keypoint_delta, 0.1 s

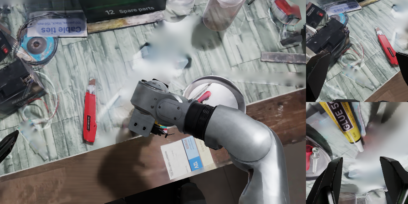R 22 657 168, 13 95 27, -89 0 45, 44. L -287 524 69, 31 59 74, 94 -5 -35, 82. Camera 713, 1 98 22, 100 -1 0

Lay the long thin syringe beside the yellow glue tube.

R533493516503502487502500503 L500500500504500498495500501
